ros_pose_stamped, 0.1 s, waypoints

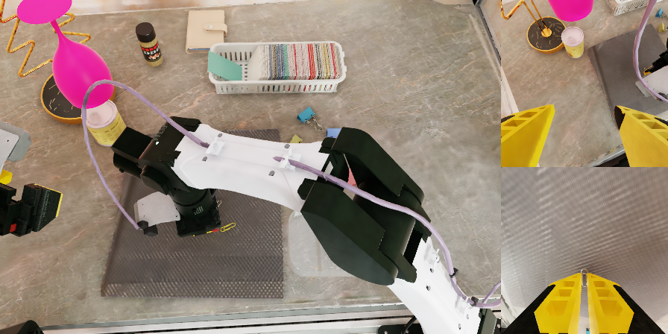R 221 68 28, -2 -3 -100, 98 18 -2, 7. L 235 304 166, 52 -25 -82, -42 -91 1, 79. Camera -21 -11 703, 45 -1 -89, -5 -100 -1
right_pose: {position: {x: 0.2208, y: 0.0684, z: 0.0278}, orientation: {x: 0.641, y: 0.767, z: -0.016, w: 0.002}}
right_gripper: {position: 0.0065}
left_pose: {position: {x: 0.2348, y: 0.3039, z: 0.1657}, orientation: {x: 0.931, y: -0.204, z: 0.293, w: 0.068}}
left_gripper: {position: 0.0794}

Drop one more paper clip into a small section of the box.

right_pose: {position: {x: 0.2511, y: 0.0061, z: 0.0767}, orientation: {x: 0.633, y: 0.774, z: 0.004, w: 0.000}}
right_gripper: {position: 0.0019}
left_pose: {position: {x: 0.2341, y: 0.3039, z: 0.1650}, orientation: {x: 0.931, y: -0.206, z: 0.292, w: 0.069}}
left_gripper: {position: 0.0797}
